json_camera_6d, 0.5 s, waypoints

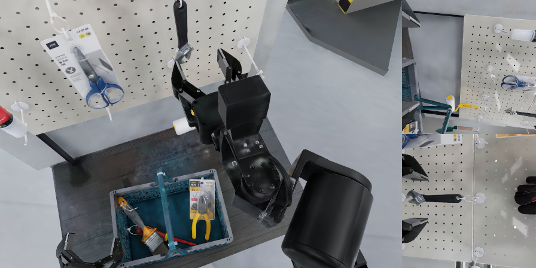R -1 -106 460, -34 -83 44, 94 -31 14, 62. L -250 225 709, 10 -92 37, 99 5 -13, 107. Camera 959, 0 -41 -91
{"right": {"position": [-0.001, -0.106, 0.460], "rotation": [-0.024, -0.461, -0.887, 0.941, -0.310, 0.136], "gripper": 0.062}, "left": {"position": [-0.250, 0.225, 0.709], "rotation": [-0.105, -0.379, -0.919, 0.990, 0.049, -0.133], "gripper": 0.107}}

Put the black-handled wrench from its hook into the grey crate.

{"right": {"position": [-0.008, -0.124, 0.443], "rotation": [-0.022, -0.455, -0.890, 0.944, -0.303, 0.132], "gripper": 0.059}, "left": {"position": [-0.250, 0.225, 0.709], "rotation": [-0.104, -0.379, -0.919, 0.990, 0.049, -0.133], "gripper": 0.107}}
